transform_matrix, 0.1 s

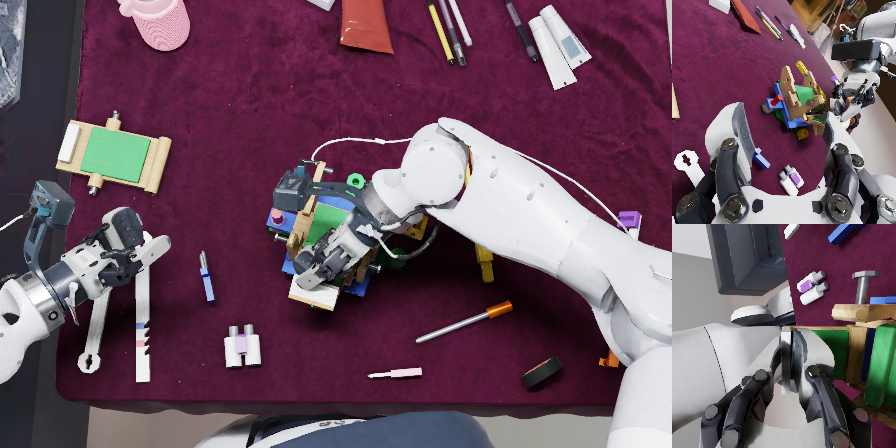R 326 67 156, -50 66 -55, 62 -17 -77, 8. L 379 263 206, 62 -75 -24, -50 -61 61, 70. Camera 118 21 1326, 24 0 -97, 2 -100 0
right matrix: 0.605 0.616 -0.504 0.326 0.729 -0.173 0.663 0.067 0.321 -0.768 -0.553 0.156; gripper: 0.008
left matrix: 0.607 -0.497 0.620 0.379 0.261 -0.613 -0.746 0.263 0.751 0.615 -0.242 0.206; gripper: 0.070

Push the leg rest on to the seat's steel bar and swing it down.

right matrix: 0.605 0.618 -0.502 0.330 0.730 -0.178 0.660 0.065 0.318 -0.766 -0.559 0.151; gripper: 0.000
left gripper: 0.069
